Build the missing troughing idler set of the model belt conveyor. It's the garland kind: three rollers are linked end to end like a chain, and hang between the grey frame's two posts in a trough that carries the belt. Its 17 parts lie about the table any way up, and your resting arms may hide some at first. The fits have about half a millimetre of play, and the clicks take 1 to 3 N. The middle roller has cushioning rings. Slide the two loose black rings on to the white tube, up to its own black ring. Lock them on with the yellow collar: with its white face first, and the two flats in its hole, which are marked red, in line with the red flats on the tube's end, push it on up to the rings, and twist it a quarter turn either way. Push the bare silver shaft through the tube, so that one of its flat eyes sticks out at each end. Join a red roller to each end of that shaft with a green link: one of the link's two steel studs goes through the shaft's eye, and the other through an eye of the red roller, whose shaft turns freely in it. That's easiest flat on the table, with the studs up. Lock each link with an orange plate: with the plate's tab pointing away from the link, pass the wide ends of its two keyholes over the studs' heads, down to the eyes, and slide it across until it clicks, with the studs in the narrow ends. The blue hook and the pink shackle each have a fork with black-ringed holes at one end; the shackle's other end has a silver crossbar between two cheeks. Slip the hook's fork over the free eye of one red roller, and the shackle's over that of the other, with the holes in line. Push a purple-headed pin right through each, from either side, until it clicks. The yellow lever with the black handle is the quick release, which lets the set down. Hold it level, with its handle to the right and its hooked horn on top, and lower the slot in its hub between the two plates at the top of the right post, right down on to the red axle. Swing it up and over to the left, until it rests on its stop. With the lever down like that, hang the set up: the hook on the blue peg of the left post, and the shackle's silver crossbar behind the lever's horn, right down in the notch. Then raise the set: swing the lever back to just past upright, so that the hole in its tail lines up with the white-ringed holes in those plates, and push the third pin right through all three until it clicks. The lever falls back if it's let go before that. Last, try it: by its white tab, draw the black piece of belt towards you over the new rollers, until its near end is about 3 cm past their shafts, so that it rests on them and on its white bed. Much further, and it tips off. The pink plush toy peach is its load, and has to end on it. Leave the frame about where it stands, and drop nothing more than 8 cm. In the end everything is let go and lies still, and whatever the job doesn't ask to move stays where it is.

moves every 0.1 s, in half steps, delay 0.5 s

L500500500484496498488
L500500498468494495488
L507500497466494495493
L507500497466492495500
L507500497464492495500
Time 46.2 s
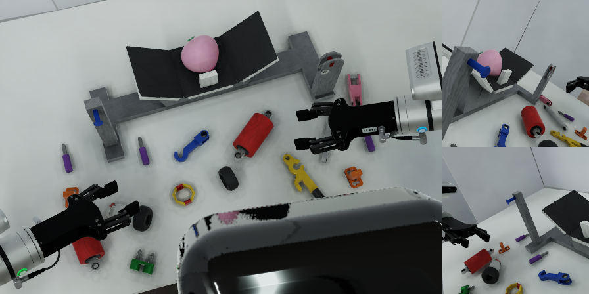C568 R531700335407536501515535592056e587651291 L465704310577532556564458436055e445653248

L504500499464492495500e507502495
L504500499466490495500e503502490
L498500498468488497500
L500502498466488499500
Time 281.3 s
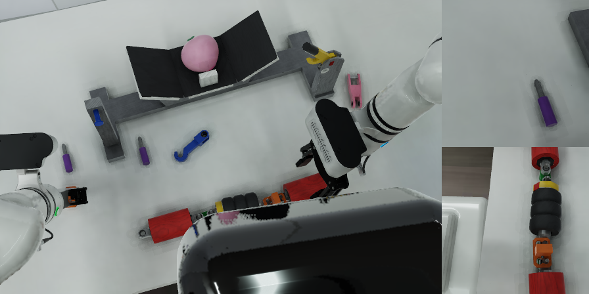C568 R537717320465593488468500595054e610617311 L436729319498593538600499507017e425645236

R473490490499504506500
R446480482498510512500
R431486477498508512500 L509480497500504500490
R433498478497506508500 L515462496498508500490
R429500475499504506500 L512458498498510500490
R429504475499504508500 L521468495498518502490
R427508475499504510500 L535478493495526503490
R437508478497506508500 L535486493496524501490
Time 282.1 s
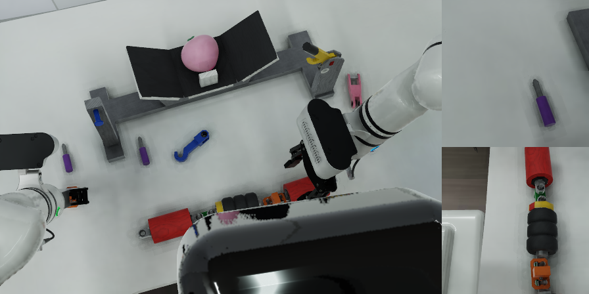C568 R528714318459591490473499596054e608619311 L438727319499593538600499506017e425645237

R460528484497502506500 L543484494496528501490
R477552491499502506500 L552482490496534501490e498496524
R491554491e492540474 L560480493496538501490e502498525
R493544491 L560484491496538499490
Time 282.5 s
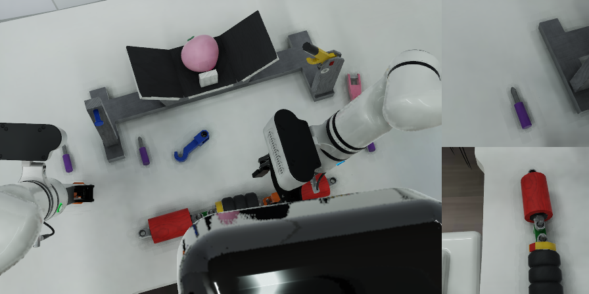C568 R514715314454588491478499598054e602625312 L444721317503593535600500493017e422643238

R497528495 L564486491498538498490
R497516493 L558488490498538500490
R497506495498502502460 L556490492498538500490
R499502494498502500460 L558492492500538498490
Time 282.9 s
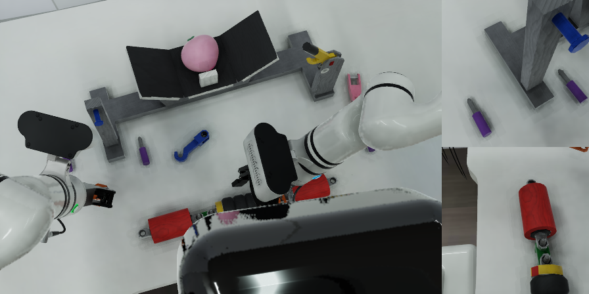C568 R509723312451587491480499598054e598631310 L454717316509595531595501469017e421641243

R499500496500500500460 L558496490500536498490
R499500496500498500460 L560496493500536498490
R498500498500500500460 L562498493501538496490
L562500493503538494490e521508521
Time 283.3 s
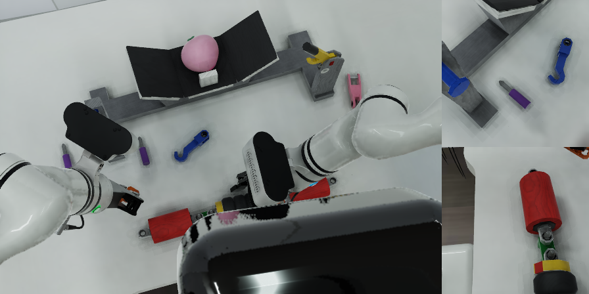C568 R509727312451587491480499598042e597634308 L467714314519595526582499442017e421640250

R500500498 L560502493503536494490e524512518
R501500496 L556502490501530494490
R503500496 L539502494503520496490
L531506497502516498490
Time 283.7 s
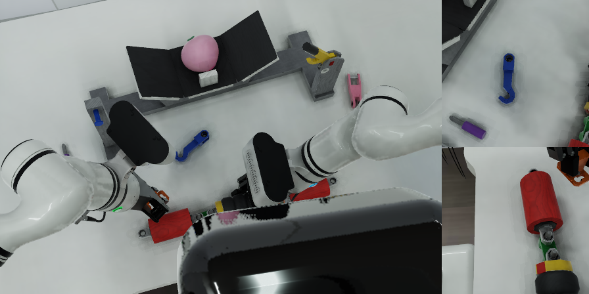C568 R509727312451587491481500598042e597634308 L479714312526594520562499422017e423639256

R502502498 L525510498502516498490
L523506497501512496490
R502500498 L519506497500508498490
L516506498500508498490
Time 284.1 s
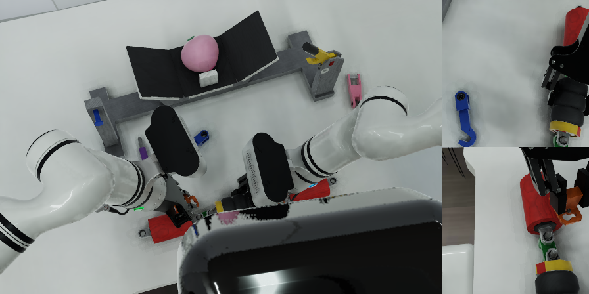C568 R509727312451587491480499598042e597634308 L490714310533593515543499410017e426640260

L510504501500506498490
L504506501
L502508500
L500510500
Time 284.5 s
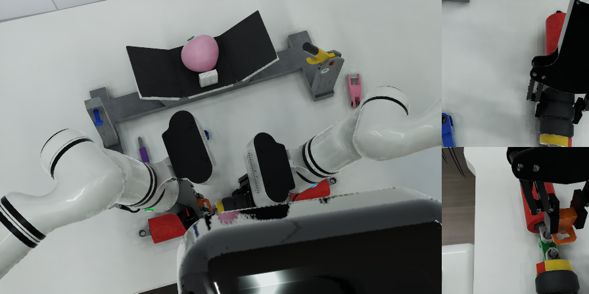C568 R509727312451587491480499598042e597634308 L494716309535593512535500406017e427640261

L500512500
L500508500
hold
hold
